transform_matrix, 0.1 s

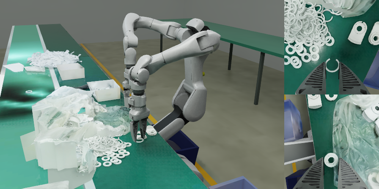R 402 -44 73, 2 11 -99, 99 -17 0, 46. L 505 380 72, 0 0 -100, -94 -34 0, 42. Camera 968 1682 810, -33 -88 -34, -94 35 0
right matrix: 0.166 0.986 0.021 0.402 0.980 -0.168 0.106 -0.044 0.108 0.003 -0.994 0.073; gripper: 0.046
left matrix: 0.344 -0.939 -0.003 0.505 -0.939 -0.344 -0.001 0.380 -0.001 0.003 -1.000 0.072; gripper: 0.042

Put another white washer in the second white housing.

right matrix: 0.099 0.995 0.014 0.401 0.990 -0.100 0.099 0.021 0.100 0.004 -0.995 0.071; gripper: 0.034
left matrix: 0.344 -0.939 -0.004 0.505 -0.939 -0.344 -0.001 0.380 -0.001 0.004 -1.000 0.072; gripper: 0.032
